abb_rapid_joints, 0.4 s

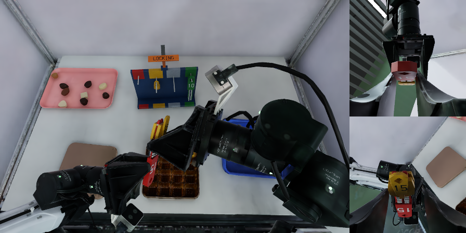R joints 48 60 67 -15 -17 43, 176 1 398, 41 91 -13, 61 -37 -70, 45. L joints -46 67 18 81 49 107, 132 26 356, -14 -92 35, 63 -36 -69, 26. Camera 27 -23 737, 49 1 -87, 1 -100 0
T_ROB_R: MoveAbsJ [48.4,59.8,66.6,-14.7,-17.0,43.2], vmax, fine, tool0;
T_ROB_R: g_MoveTo 44.7;
T_ROB_L: MoveAbsJ [-45.6,66.7,17.6,80.6,49.2,107.1], vmax, fine, tool0;
T_ROB_L: g_MoveTo 25.7;

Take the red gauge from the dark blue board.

T_ROB_R: MoveAbsJ [48.6,58.8,66.4,-11.8,-14.4,43.8], vmax, fine, tool0;
T_ROB_R: g_MoveTo 0.0;
T_ROB_L: MoveAbsJ [-45.3,66.9,17.6,80.9,49.5,106.6], vmax, fine, tool0;
T_ROB_L: g_MoveTo 0.0;
